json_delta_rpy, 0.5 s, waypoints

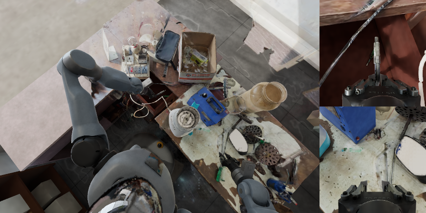R 353 -306 107, 32 23 -92, 50 -86 -5, 33. L 421 274 -107, 27 -29 -92, -40 -90 17, 12. Camera 196 46 1000, 16 13 -98, 63 -78 0

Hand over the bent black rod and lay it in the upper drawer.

{"right": {"position": {"x": -36.9, "y": -55.0, "z": -38.2}, "rotation": {"roll": -2.7, "pitch": -0.3, "yaw": -8.0}, "grip": 0.28}, "left": {"position": {"x": 11.1, "y": 18.4, "z": -78.0}, "rotation": {"roll": 0.6, "pitch": 4.2, "yaw": 10.7}, "grip": 0.00}}
